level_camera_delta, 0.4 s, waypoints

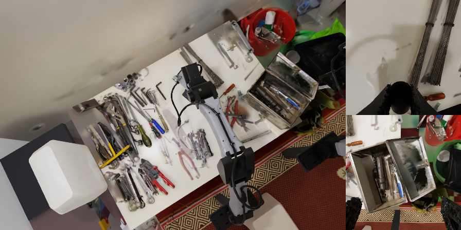R 535 726 289, -24 90 36, 85 1 53, 94. L 97 928 293, 7 93 37, 64 -33 70, 23. Camera 1032, 0 98 19, 100 0 0

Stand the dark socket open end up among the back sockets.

R500500500 L375432556553514564477
